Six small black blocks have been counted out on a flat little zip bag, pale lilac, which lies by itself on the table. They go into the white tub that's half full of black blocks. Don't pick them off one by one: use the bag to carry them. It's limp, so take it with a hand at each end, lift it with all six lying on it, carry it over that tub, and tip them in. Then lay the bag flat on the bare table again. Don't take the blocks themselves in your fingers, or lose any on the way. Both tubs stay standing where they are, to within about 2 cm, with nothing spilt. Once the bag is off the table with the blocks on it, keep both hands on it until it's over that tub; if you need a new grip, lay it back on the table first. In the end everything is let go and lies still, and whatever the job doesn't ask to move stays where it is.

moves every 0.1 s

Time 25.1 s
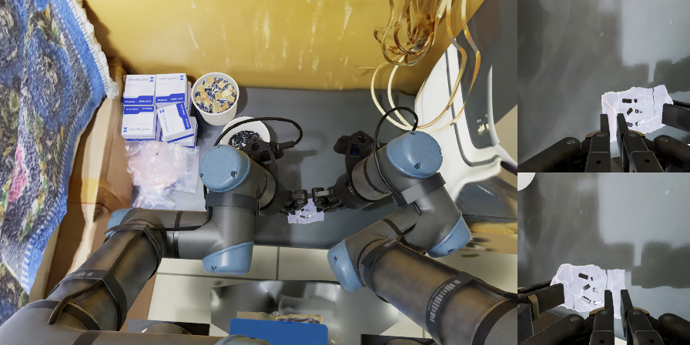C571 R531744310462593498592538505009 L514744309537593502593463505008

R493487508 L493487509
R493488508 L493488509
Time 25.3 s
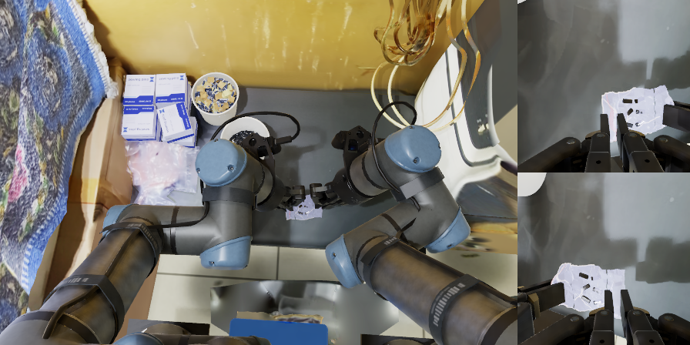C571 R530741312462593498592538505009 L513742310537593502593463505008

R493488509 L493487509
R493488509 L493488509
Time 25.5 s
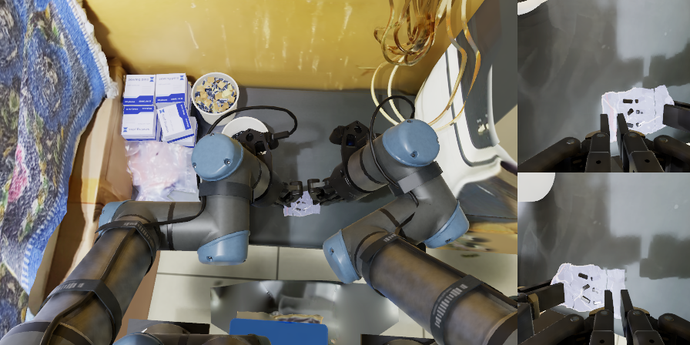C571 R528739313462593497592538505009 L512739312537593502593463505008

R492488509 L493487510
R492489509 L493488510
